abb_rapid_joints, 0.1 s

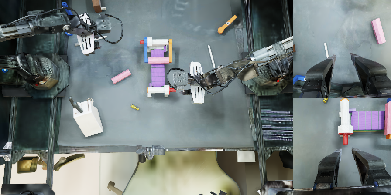R joints 17 -8 40 -19 29 31, -79 -102 96, 0 50 -87, 100 1 1, 23. L joints 25 -25 49 -3 46 16, 113 228 111, 9 -31 -95, -98 -18 -3, 35. Camera -291 28 1039, 18 1 -98, -1 -100 -1
T_ROB_R: MoveAbsJ [16.7,-7.7,40.3,-19.0,28.6,31.1], vmax, fine, tool0;
T_ROB_R: g_MoveTo 23.1;
T_ROB_L: MoveAbsJ [24.9,-25.3,48.6,-3.0,46.4,16.3], vmax, fine, tool0;
T_ROB_L: g_MoveTo 34.6;

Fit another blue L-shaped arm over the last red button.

T_ROB_R: g_MoveTo 23.3;
T_ROB_L: MoveAbsJ [34.7,-25.1,46.2,-6.4,52.2,28.5], vmax, fine, tool0;
T_ROB_L: g_MoveTo 35.0;
